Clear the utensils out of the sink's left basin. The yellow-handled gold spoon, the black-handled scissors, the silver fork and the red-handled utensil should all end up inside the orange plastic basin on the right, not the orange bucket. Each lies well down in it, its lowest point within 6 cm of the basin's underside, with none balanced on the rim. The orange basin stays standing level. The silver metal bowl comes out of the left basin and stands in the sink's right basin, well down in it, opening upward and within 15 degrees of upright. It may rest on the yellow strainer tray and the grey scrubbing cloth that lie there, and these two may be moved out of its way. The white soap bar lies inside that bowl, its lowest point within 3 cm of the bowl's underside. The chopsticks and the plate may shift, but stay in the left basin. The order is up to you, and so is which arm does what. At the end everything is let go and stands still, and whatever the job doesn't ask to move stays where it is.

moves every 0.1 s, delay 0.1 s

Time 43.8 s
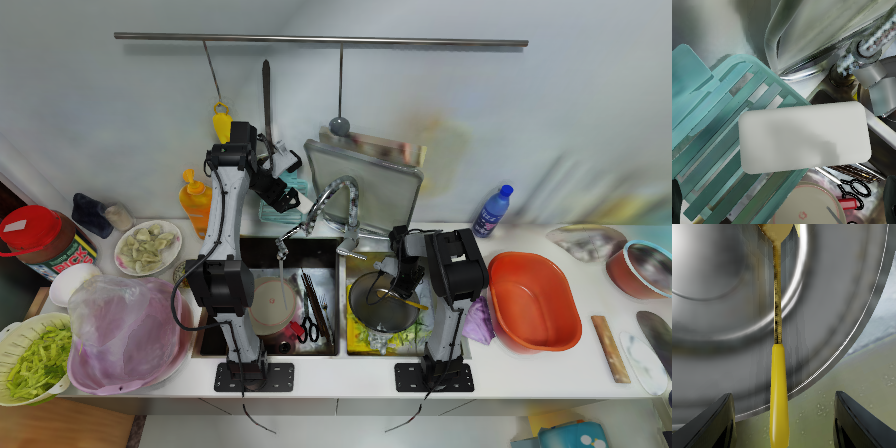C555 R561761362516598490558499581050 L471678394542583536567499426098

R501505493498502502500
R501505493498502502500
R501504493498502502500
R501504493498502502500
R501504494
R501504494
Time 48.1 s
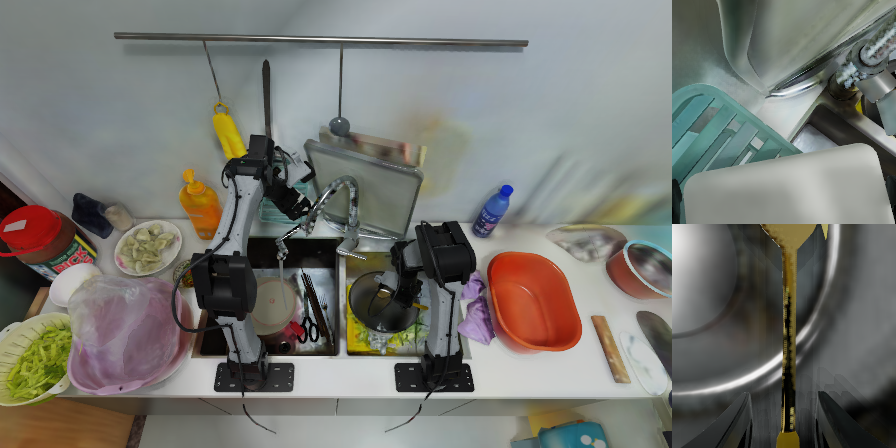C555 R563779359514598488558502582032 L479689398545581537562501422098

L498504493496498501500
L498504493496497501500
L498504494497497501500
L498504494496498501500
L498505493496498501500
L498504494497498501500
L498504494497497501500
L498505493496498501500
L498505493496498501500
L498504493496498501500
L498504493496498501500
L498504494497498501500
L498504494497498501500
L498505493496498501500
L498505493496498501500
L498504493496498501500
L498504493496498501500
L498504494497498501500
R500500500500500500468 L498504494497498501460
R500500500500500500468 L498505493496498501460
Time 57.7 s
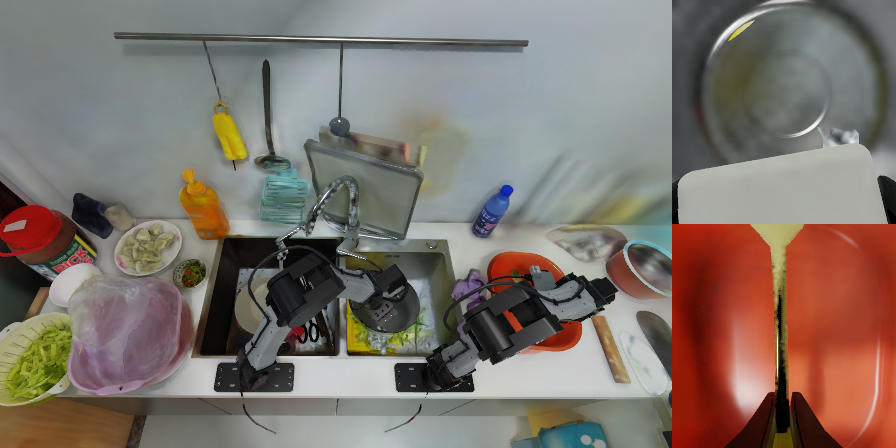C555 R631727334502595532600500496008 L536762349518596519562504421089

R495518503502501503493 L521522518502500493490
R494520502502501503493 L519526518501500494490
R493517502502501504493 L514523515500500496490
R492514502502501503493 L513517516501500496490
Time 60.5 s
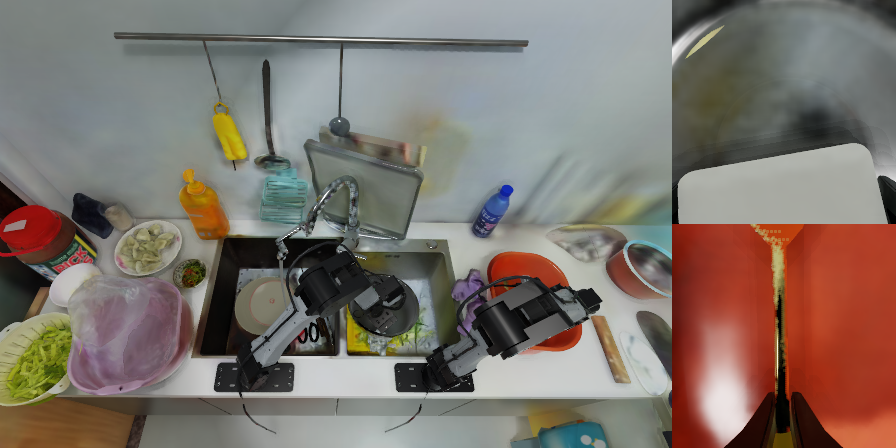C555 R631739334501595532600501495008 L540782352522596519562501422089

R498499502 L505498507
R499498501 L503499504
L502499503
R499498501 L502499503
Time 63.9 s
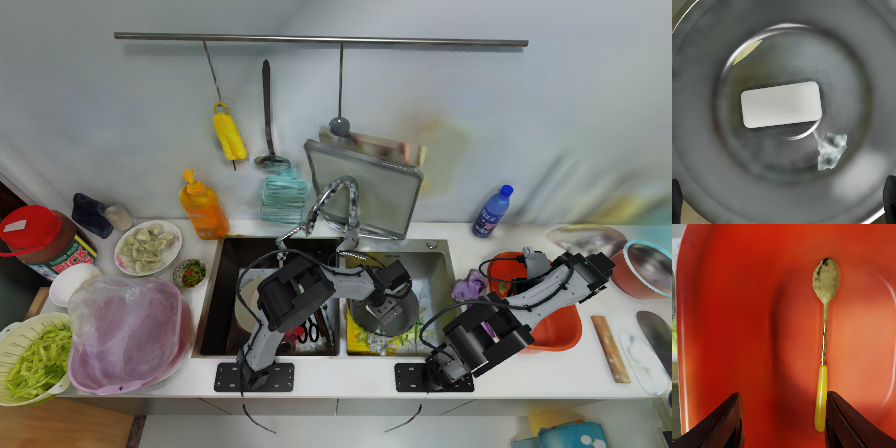C555 R615703339500594533600499502042 L535746348521595523565505424098

R471480508496498495500 L470461486505490500500
R482486505496500496500 L477474489504492500500
R481491504497500496500 L475474489504492500500
R476493505497498496500 L469474487503491500500
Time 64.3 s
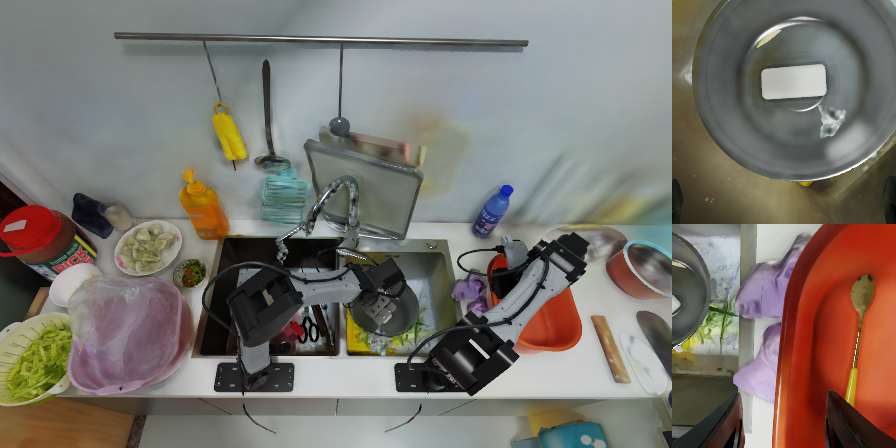C555 R605699340500595530600498506042 L529737345520594527569506428098

R466494505496496497500 L464469485503491500500
R476498502496498498500 L475474490503492499500
R476504501495499499500 L473476491503492499500
R472508501495498499500 L467479489502491500500
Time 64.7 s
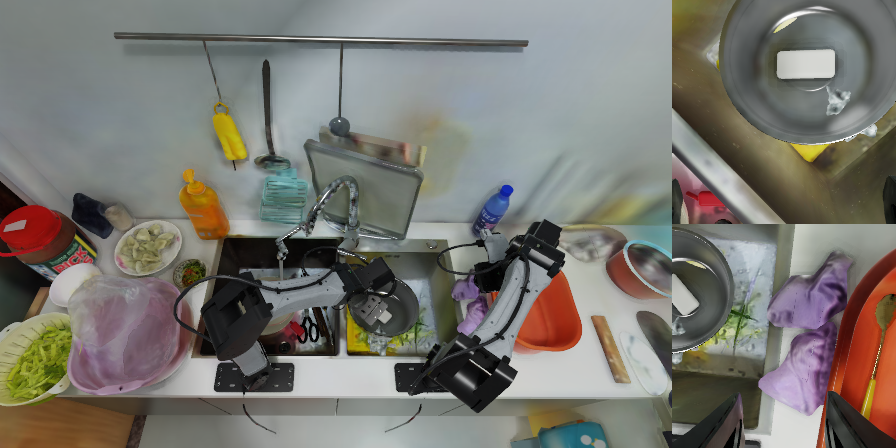C555 R594697343500595530599496514042 L521728342518594529573506432098

R464509501495496499500 L461474488503490499500
R476506500496499499500 L471478492503491498500
R477507500496500499500 L469481493503491499500
R473510501495498499500 L463483493502489500500
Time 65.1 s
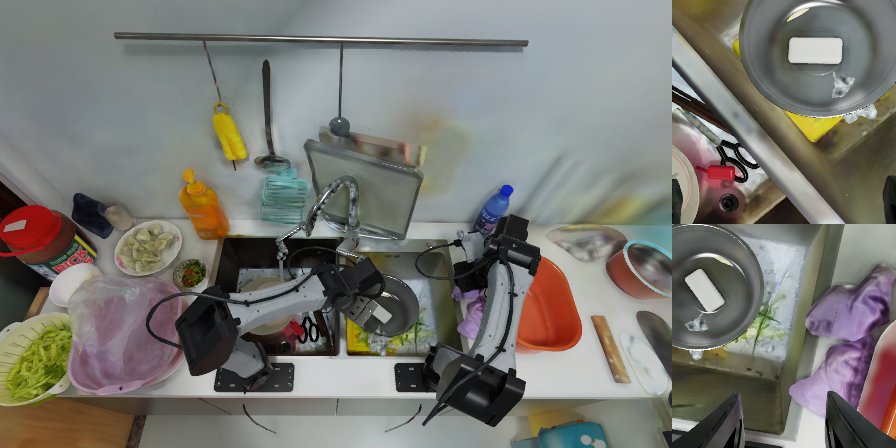C555 R582698344496596528598498521042 L513720338518593531577506436098

R465511502495496500500 L456479492502488500500
R478508502497499499500 L467483496503490499500
R478509502498500498500 L467485497503489499500
R473510503498498498500 L461486496502488500500
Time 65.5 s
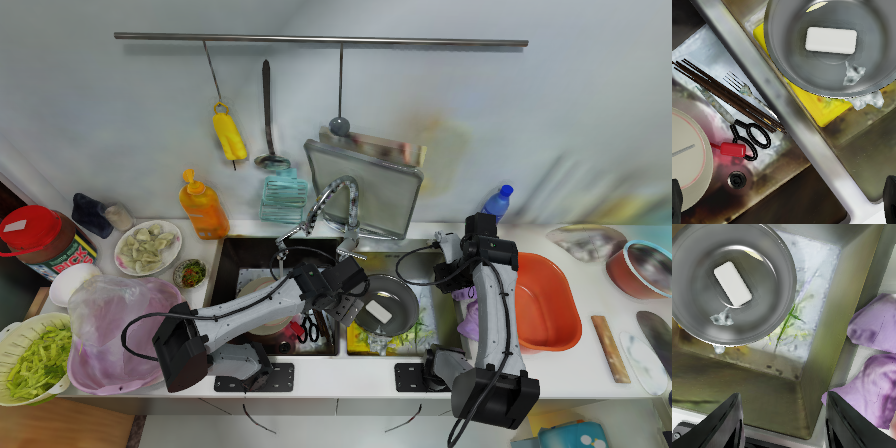C555 R571701344492597524596501529042 L504714335517593532582505442098

R466512503498496499500 L455482495502487499500
R478510504 L466486497502489499500
R478511503498500498500 L467487499502489499500
R474513504499498498500 L463486499501488500500
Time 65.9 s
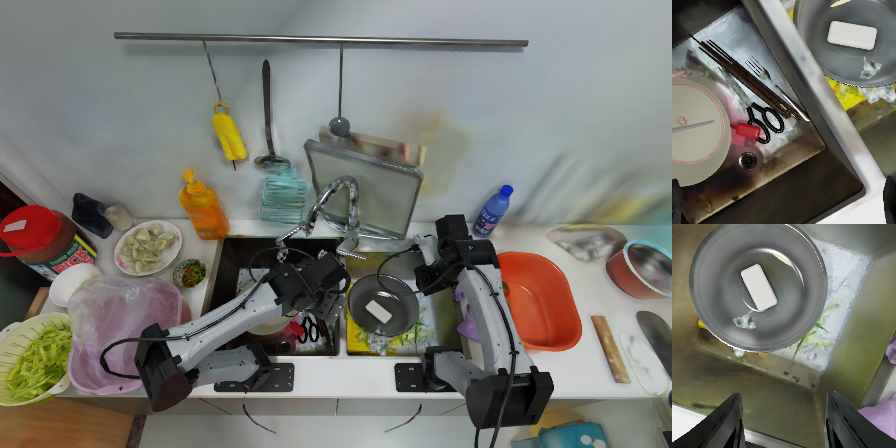C555 R558704344489597522593503536042 L492708334514593534587504452098

R467515503498496498500 L458480499502486498500
R478513503498499497500 L471481500503490497500
R477513503498500497500 L473481502503491497500
R473515504499499497500 L468482502502490498500
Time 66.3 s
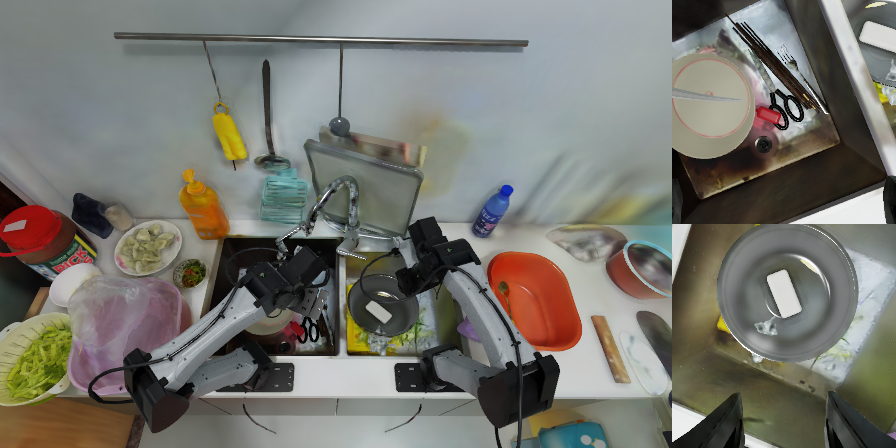C555 R548707344486597520590504542042 L481704334510593536593504464098

R466518503499497497500 L462479502502488498500
R477515503499499496500 L474482500503493498500
R478515502500499496500 L476484500502494499500
R473516503501498497500 L473486501501493500500
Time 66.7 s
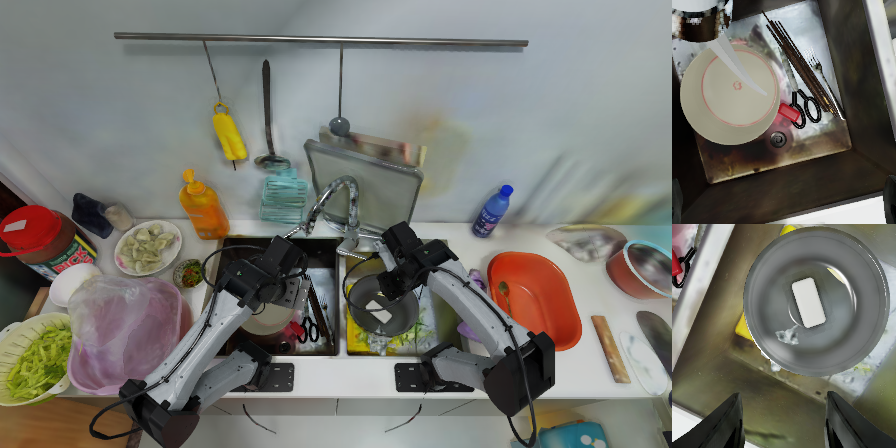C555 R536711344484597519588505548042 L470699336506592538598502478098

R467519502501497497500 L468483502502490500500
R478516502500499496500 L478487500502495500500
R478517502501499496500 L479487500502495500500
R473519503502499496500 L476487501501494500500
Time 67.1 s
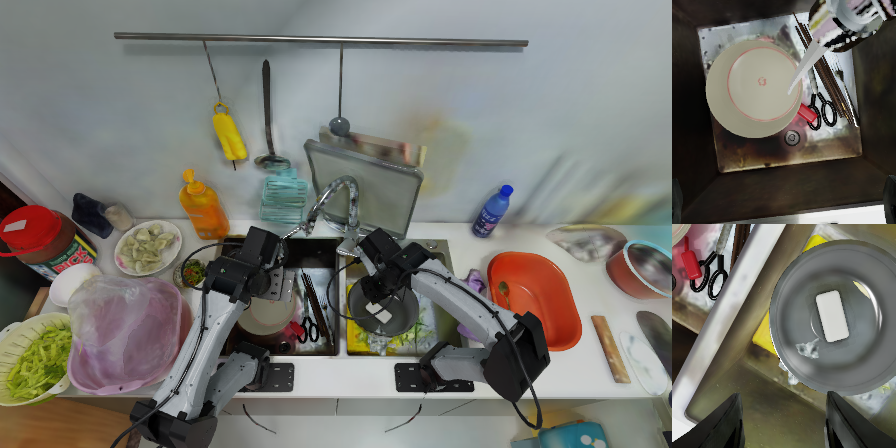C555 R526716343482597518585506553042 L461695338501592538600503491098

R467522501502497496500 L471485502501492500500
R478519501501499495500 L480488500501496500500
R479519502502499495500 L481490500501496500500
R474521503503499496500 L477490501500494500500
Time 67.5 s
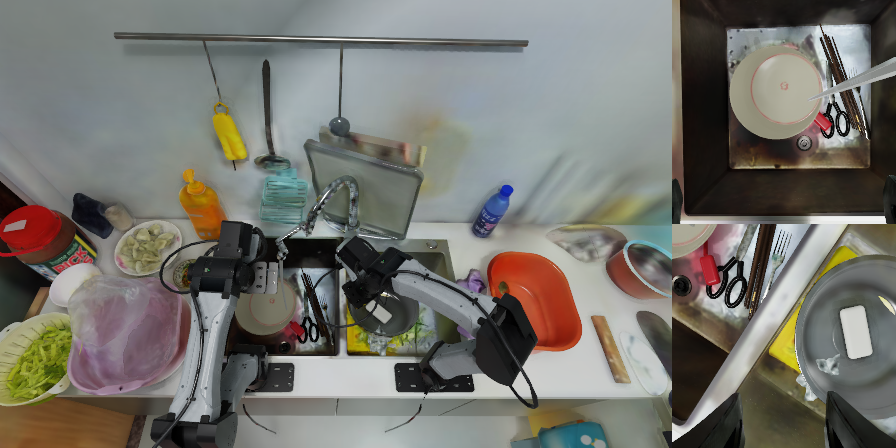C555 R515721342481597517582506557042 L452691339497591540600503502098

R468525501503497496500 L471488503500492500500
R478519502502499496500 L480490501500495500500
R478520502503499496500 L479490501501496499500
R473521504505498497500 L475488502501494498500
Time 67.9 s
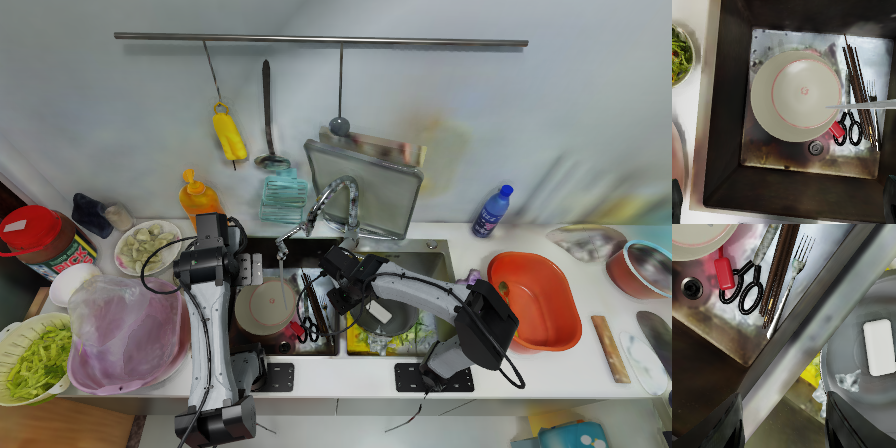C555 R506728341481597516580505560042 L443688341492592539599503514098

R467526503505497497500 L468486504502492498500
R477519504504499497500 L480490502501496498500
R477519505504499497500 L493495499
R472521506506499499500 L502497498
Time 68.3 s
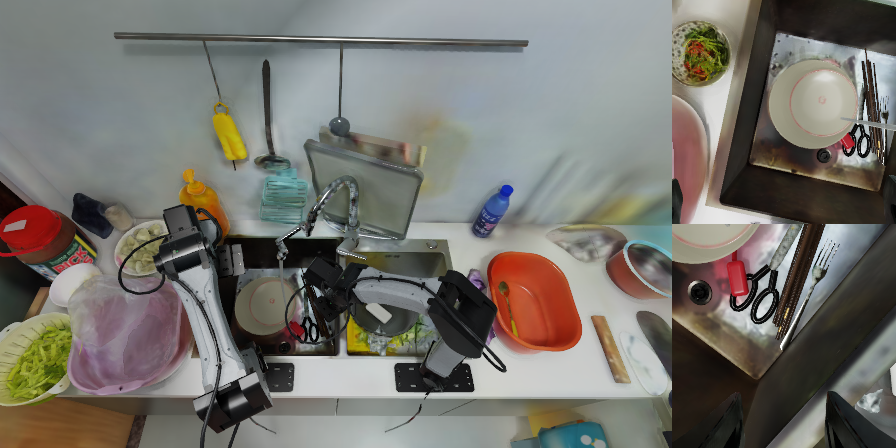C555 R499735339482597516577504563042 L434685343490592538597501523098

R466527505506497499500 L504496497
R475520505505498498500 L503496496
R477521506505499498500 L503497496
R474525507506499499500 L503497496
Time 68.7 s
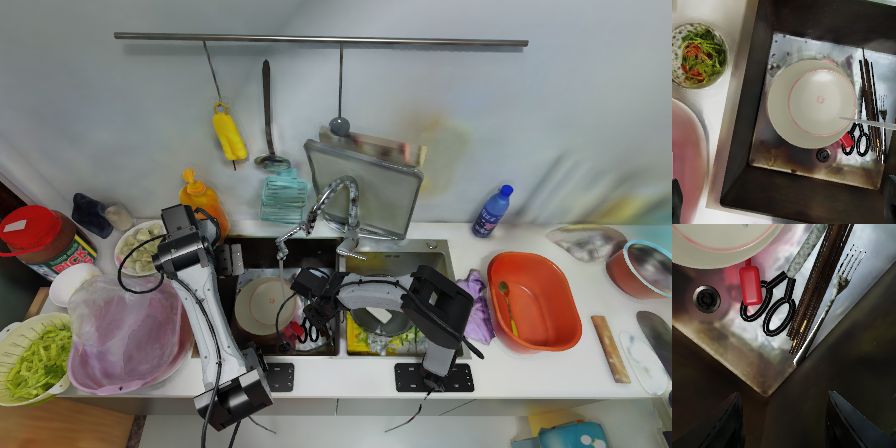C555 R492744337482597516575503566042 L434685343491592538598500522098

R471532506506498499500 L503497496
R481525505505499498500 L503497496
R483526505505499499500 L503497496
R480529506506499500500 L502496497
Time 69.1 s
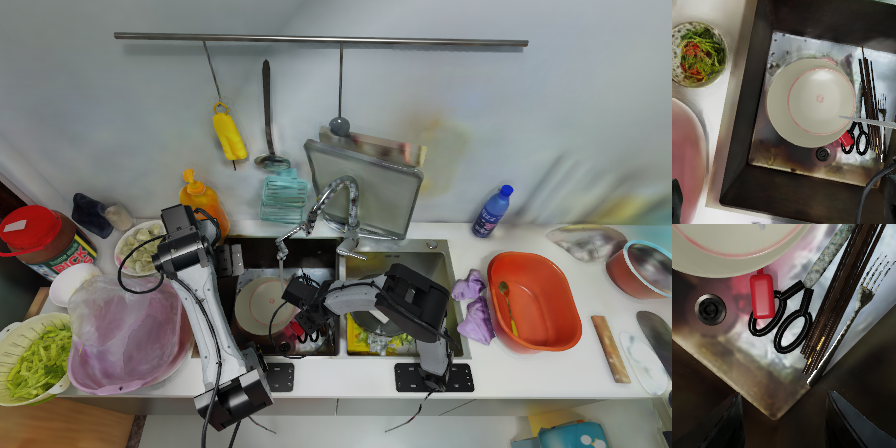C555 R485754337480597517573503568042 L434685343492592538598500521098

R482537503505499498500 L502496498
R488532503504499497500 L501497499
R488525505504500499500
R487521507505500500500
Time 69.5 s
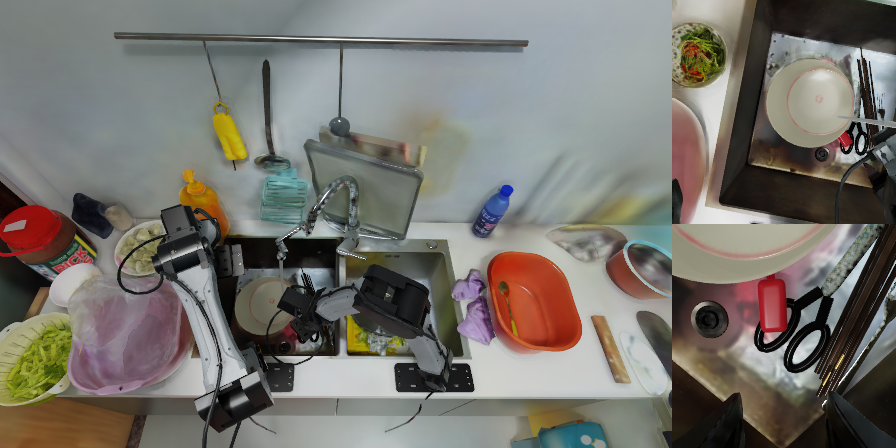C555 R482764336481597517572502569042 L434685342491592539598500521098

R489521505505499500500
R491520504505499499500
R493517504504499499500
R495516504504500498500
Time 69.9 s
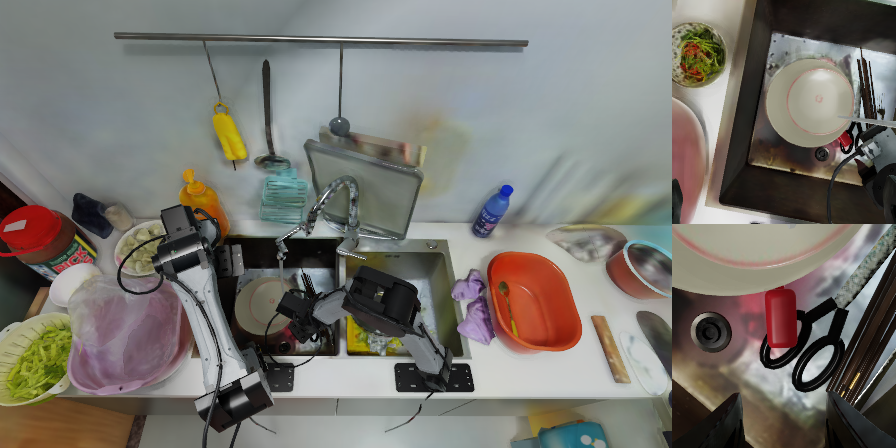C555 R480770336479596518572503570042 L434685342491592539598500521098

R495514505504500498500
R494513504504500499500
R493512505505500499500
R493512505504500499500
